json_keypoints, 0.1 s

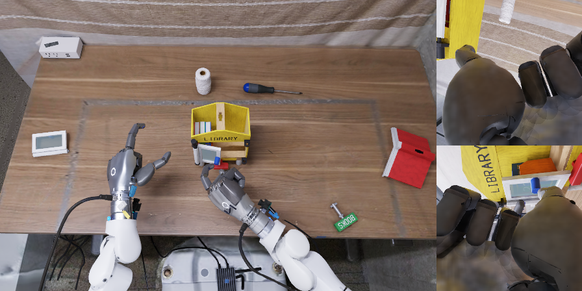R 456 24 146, 92 14 -36, -18 -67 -72, 29, tips -36 -146 233, -32 -179 232, -14 -149 134, 6 -152 126, 27 -156 120. L 512 197 190, 70 -58 -40, 70 68 24, 91, tips -56 118 234, -59 222 232, -9 137 133, 10 139 129, 36 142 125. Camera 108 25 1037, 43 -1 -90, -1 -100 0
{"right": {"points": [345.1, 7.7, 188.9, 460.3, 40.7, 163.7, 451.6, 8.2, 128.5], "thumb": [-35.6, -145.9, 232.8], "index": [-31.6, -179.4, 232.4], "middle": [-14.3, -149.0, 134.5], "ring": [6.0, -151.6, 125.5], "little": [26.7, -155.6, 120.2]}, "left": {"points": [427.4, 266.8, 238.4, 550.6, 234.2, 203.0, 473.2, 159.1, 176.9], "thumb": [-55.7, 117.7, 234.3], "index": [-59.5, 222.3, 231.7], "middle": [-9.1, 137.4, 132.6], "ring": [10.2, 139.4, 129.0], "little": [36.1, 142.0, 125.5]}}

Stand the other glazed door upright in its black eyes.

{"right": {"points": [336.9, 4.3, 199.5, 451.4, 39.7, 172.9, 440.7, 7.2, 134.0], "thumb": [-35.3, -146.8, 232.4], "index": [-31.6, -179.2, 232.3]}, "left": {"points": [446.9, 301.8, 236.7, 569.4, 267.9, 198.0, 486.1, 198.3, 163.2], "thumb": [-55.6, 118.1, 234.3], "index": [-59.2, 221.9, 231.8], "middle": [-9.1, 137.5, 132.5], "little": [36.1, 142.1, 125.4]}}
